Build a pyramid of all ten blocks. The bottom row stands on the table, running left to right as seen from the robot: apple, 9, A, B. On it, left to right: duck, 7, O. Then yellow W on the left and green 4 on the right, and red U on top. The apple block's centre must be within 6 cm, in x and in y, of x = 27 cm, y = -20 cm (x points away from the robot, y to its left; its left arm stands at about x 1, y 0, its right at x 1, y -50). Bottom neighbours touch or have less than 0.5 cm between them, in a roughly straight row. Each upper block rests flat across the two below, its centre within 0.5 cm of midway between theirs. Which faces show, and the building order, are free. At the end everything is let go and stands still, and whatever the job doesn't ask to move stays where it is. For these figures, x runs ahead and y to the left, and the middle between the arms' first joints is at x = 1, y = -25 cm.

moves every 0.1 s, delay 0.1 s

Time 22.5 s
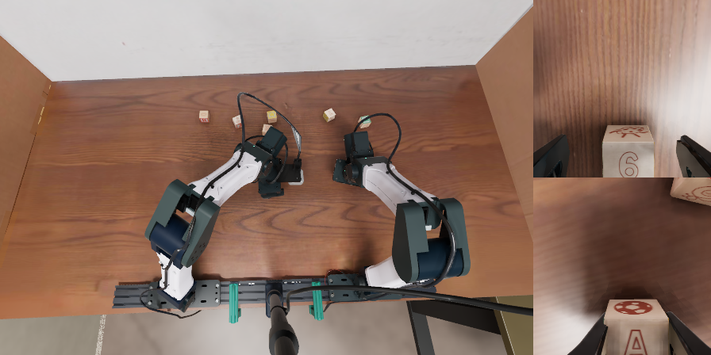C570 R557712326511595531597496477030 L506709316533594500506498400065

R489446512508489500490 L489455507503494498500
R477455508509476499490 L467449502504487498500
R467468505509464499490 L449441504506481497500
R454481498507452498490 L428457499505475498500
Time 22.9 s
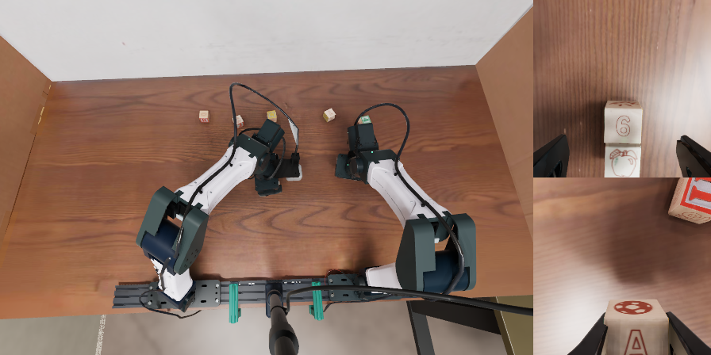C570 R554701327508594534599496488030 L501698316533594501512497401065

R448488492506445498490 L418480493502473499500
R444492488506441498490 L414498488500472500500
R444493487507439498490 L415502489500472500500
R443494487508438499490 L416499489501472500500
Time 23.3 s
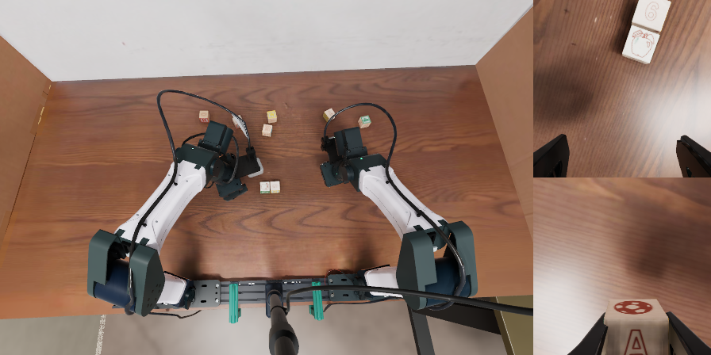C570 R540701324490593536592495538030 L473692313531594513542499409065

R443495486508438499490 L417497490502473500500
R443497486508437499490 L429498491502477500500
R443499486507437499490 L441499490501483500500
R449498490507444500490 L461499491501490500500
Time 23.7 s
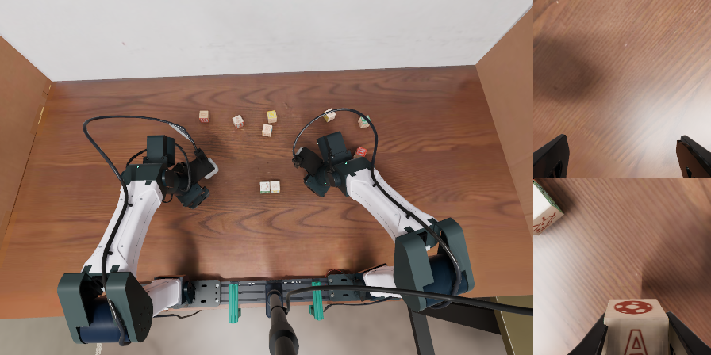C570 R525702318471592528554492584030 L446692310525594523569499428065

R454493492507451501490 L475498493501495500500
R466490495506464501490 L489497495
R474490497505473502490 L496497496
R483491500504483502490 L499497496
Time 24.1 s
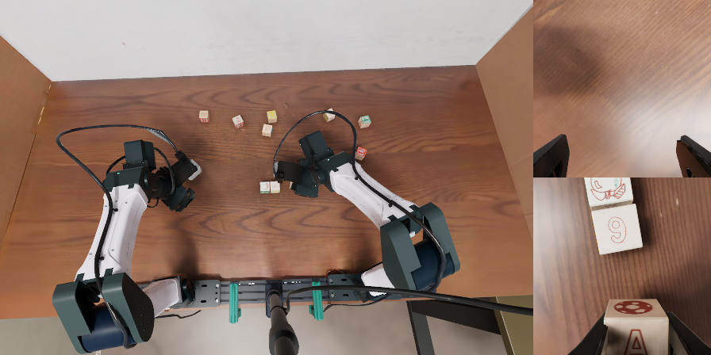C570 R514703315463591515513489599030 L438692309523594525575499434065

R488492500503490502490 L499497496
R490492500502493502490 L499497496
R491492500501495502490 L499498496
R491492501501496502490 L500498498
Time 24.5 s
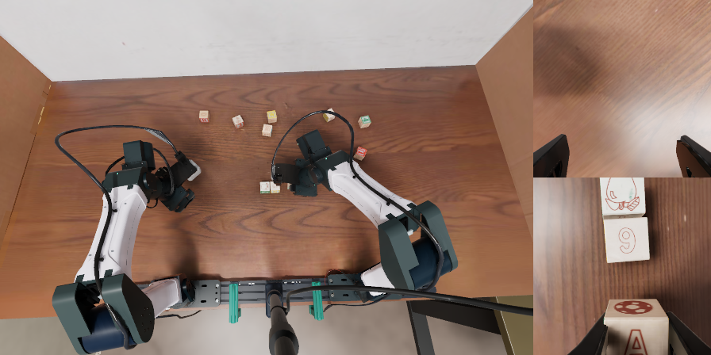C570 R513703315461591514504487599030 L438692308522594525575500434065

R491492501501496502490
R492494501501497502490
R496496500
R498499499
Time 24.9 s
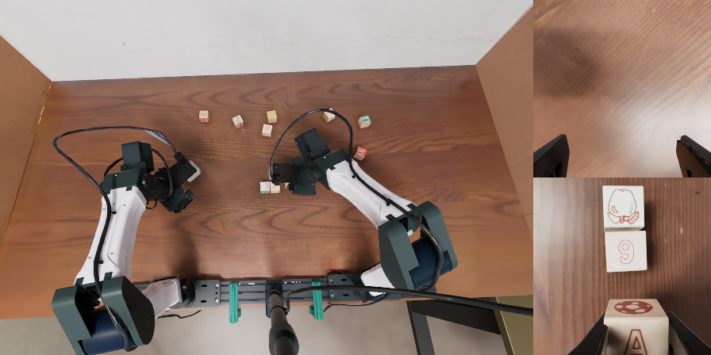C570 R511701315459590513502486599030 L438691308523594525574500433065

R499499500
hold
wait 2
R499509499497500499490
R498518498495500499490
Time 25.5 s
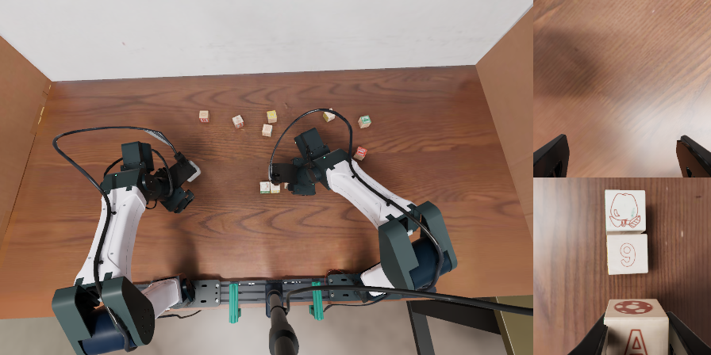C570 R511701315459590513501486599030 L438691308523594525574500433065

R497525497493500498490
R496525498493500498490
R494520502495500499490
R494516505497500499490
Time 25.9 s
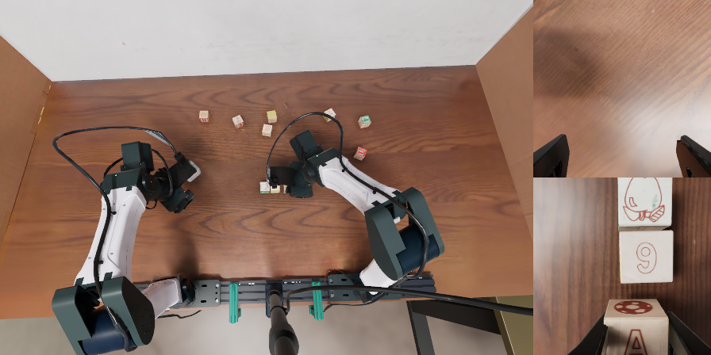C570 R510709314462592505499495600030 L438691308523594525574500433065

R494511506498500500490
R494508506
R495505505
R496504504500500500490
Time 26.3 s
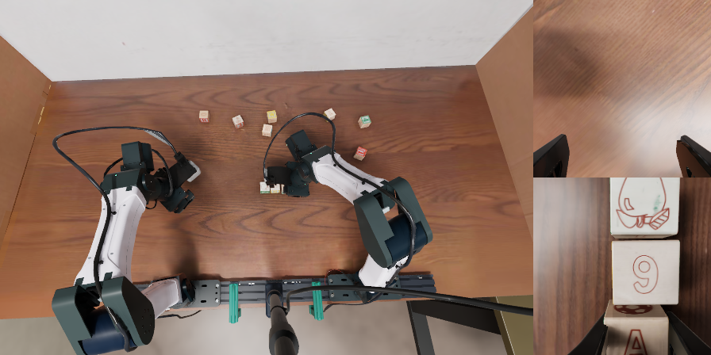C570 R509713315463593501499498600030 L438691308523594525574500433065

R497503503
R499502503
R500503501
R500503501
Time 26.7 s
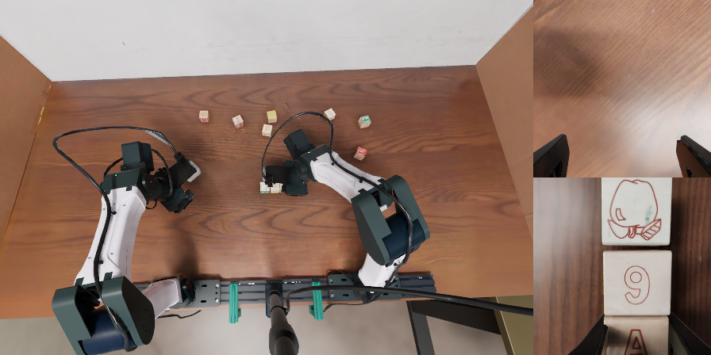C570 R508713316463593501498498600030 L438691308523594525574500433065

R501502500
R501503500
R501502500
R501502500
R501502500
R501502500
R501502500
R501502500
R501502500
R501502500500501500536
R501502500500501500536
R501501498499501500522
R501498499
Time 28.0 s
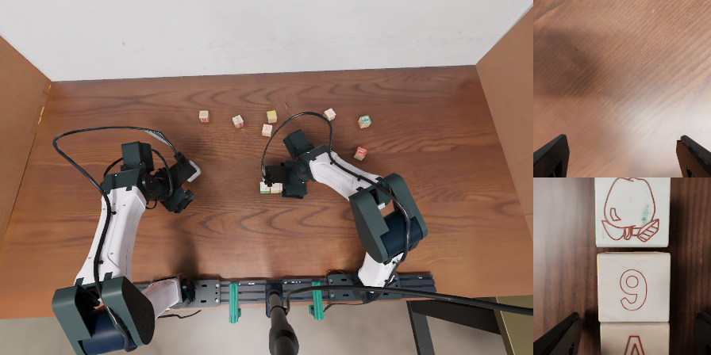C570 R508714316463593501498498600065 L438691308523594525574500433065

R501497499
R501498499
R501498499
R497492503
R494487508
R492474512501499500500
R490464515503499501500
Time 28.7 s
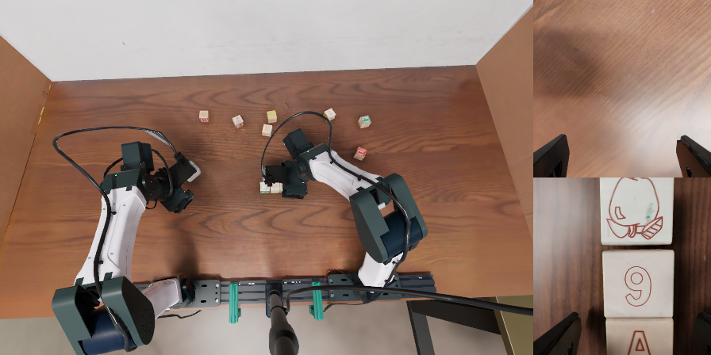C570 R508712316463593500499500600066 L438691308523594525574500433065

R490457517504504502500
R491452518505509502500
R489460528506522503500
R488469537508534504500
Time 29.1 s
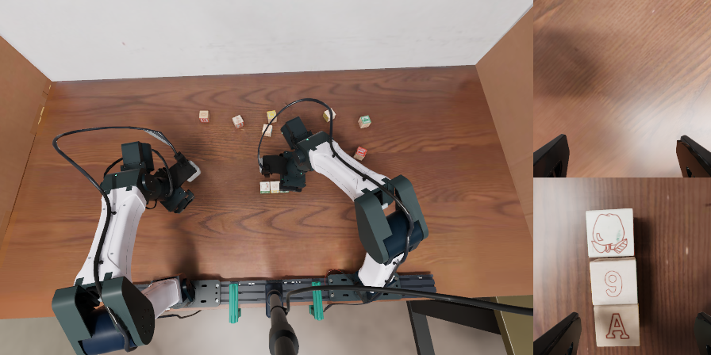C570 R506703320463593501505501600066 L438691308523594525574500433065

R488481543507546504500
R489485546505554504500
R490487548504558504500
R491491551504561504500
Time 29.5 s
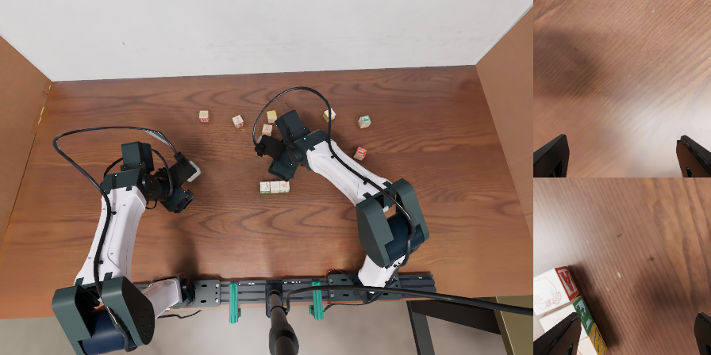C570 R500698331465591523545495589066 L438691308523594525574500433065

R493498552503563504500
R495501552503564504500
R496498554506565504500
R498495553507565504500
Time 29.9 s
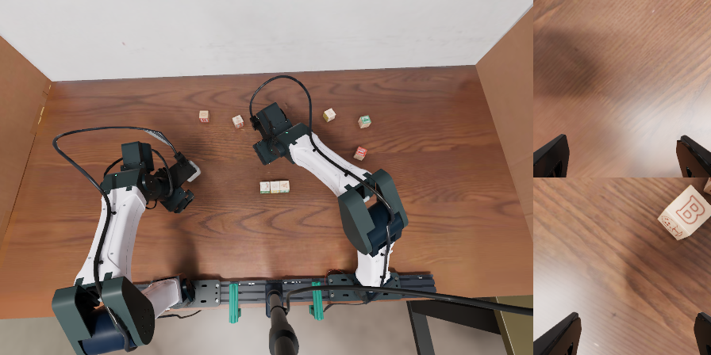C570 R494699346481589541587496549066 L438691308523594525574500433065

R500495546507558503500
R501494541508551503500
R502494531508538502500
R501493523508528502500
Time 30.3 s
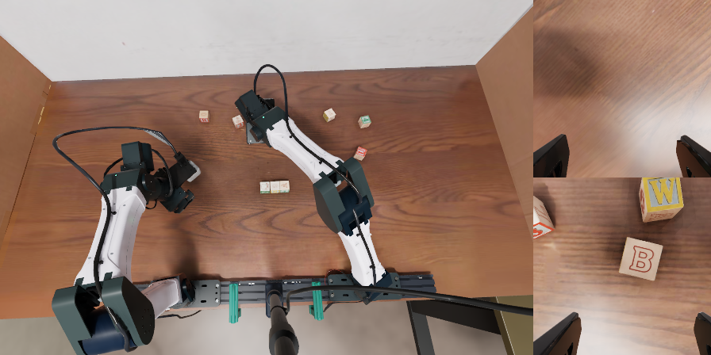C570 R492699359504588547600497497066 L438691308523594525574500433065

R502494514506517500500
R501495509505510499500
R501497506504505498500
R501498505503503497500
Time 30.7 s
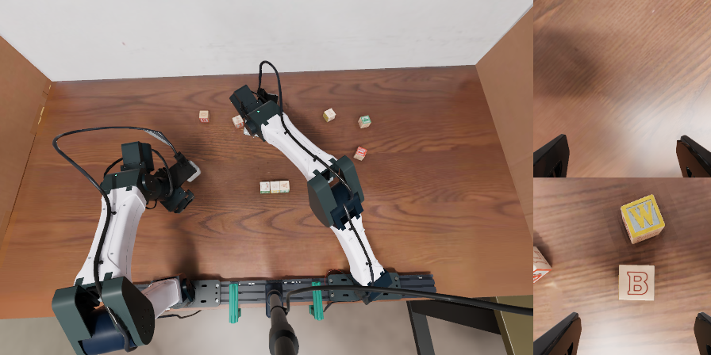C570 R492698362510587549598500479066 L438691308523594525574500433065

R501499504503501497500
R501499504503501497500
R500500503502501498500
R500500503
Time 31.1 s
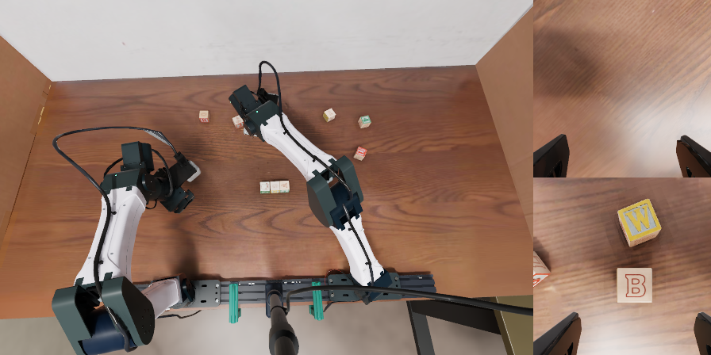C570 R492698363512586550598499478066 L438691308523594525574500433065

R500500502
hold
R500498501
R499498501
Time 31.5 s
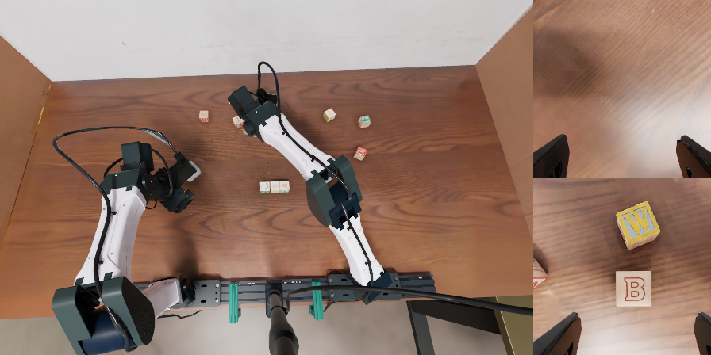C570 R492698363513585550597498477066 L438691308523594525574500433065

hold
hold
hold
hold
R502511504500500500488
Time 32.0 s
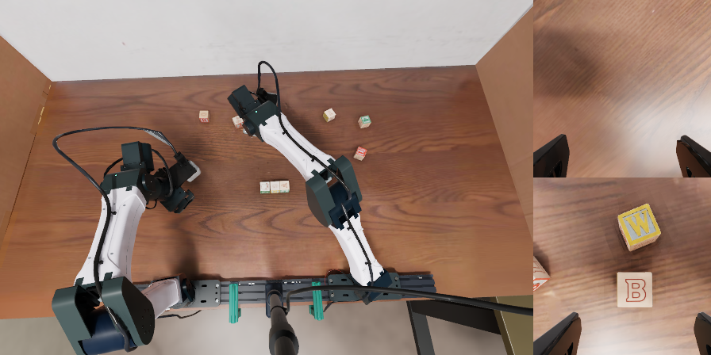C570 R492698363513585551597498477066 L438691308523594525574500433065

R504522508500500500488
R506531509499500499494
R508539505496499498500
R510539503495499497500
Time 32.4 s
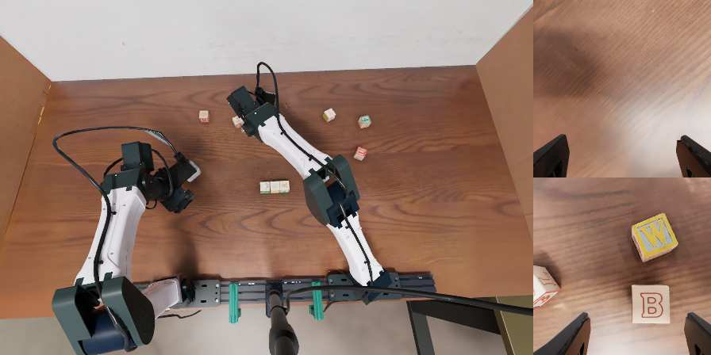C570 R490701367511583554597502477054 L438691308523594525574500433065

R512535503495499497500
R511528502496499498500
R510522501497499498500
R509521498496499498500
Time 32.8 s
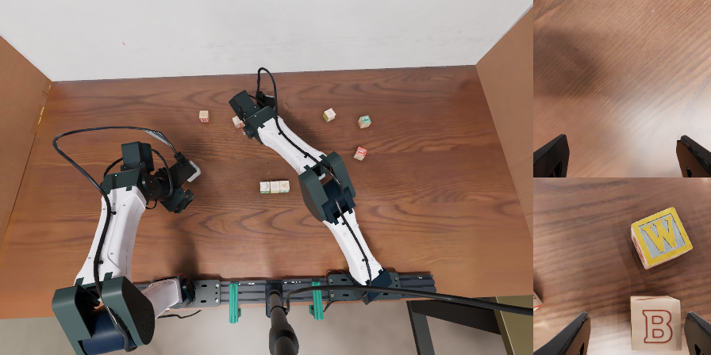C570 R490707369512583554597501477054 L438691308523594525574500433065

R509521495495499497500
R510520495495499497500
R510521495494499497500
R510521495494499497500
R510520495495499498500
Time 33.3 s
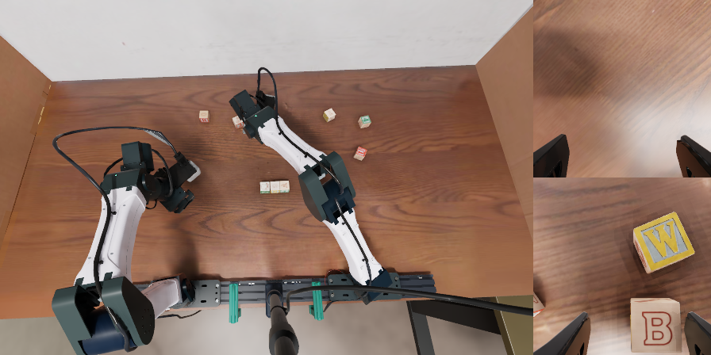C570 R490707369511583555597502477054 L438691308523594525574500433065

R509520495495499498500
R508517495495500498500
hold
R500500500500500500500
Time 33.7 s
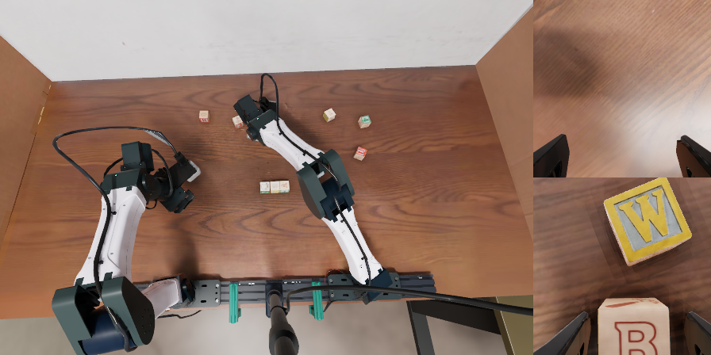C570 R493715368514586550597497477054 L438691308523594525574500433065

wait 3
R499497500
R498494500501499501500
R497492500
R497490500
R497490500
R497490500
R497490500
R497490500
R497490500
R497490500
R497490500
R497490500
R497491500
R496490501
R497491501
R496491501
R497491501
R498491501
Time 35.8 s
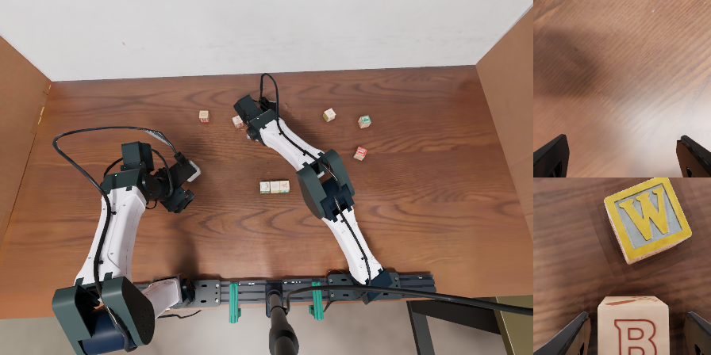C570 R493715368514586549597497478054 L438691308523594525574500433065

R498492502
R499492503
R499492503
R500493503
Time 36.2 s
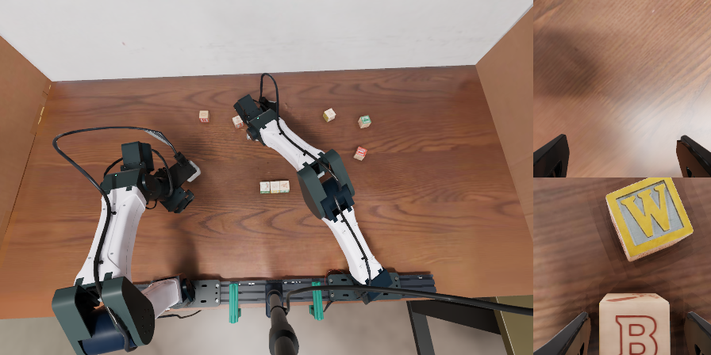C570 R493715367514586549598497478054 L438691308523594525574500433065

R500495503
R500497502
R500499502
hold
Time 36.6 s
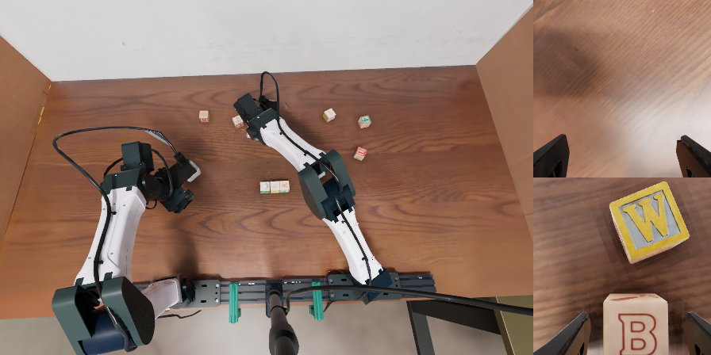C570 R493713368513586550598498478054 L438691308523594525574500433065

R501499502
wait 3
R500500501501501500466 L500500500500500500488
R500500501501500500466 L500500500500500500488
R500500500501500500483 L500500500500500500494
R500501500500500500490
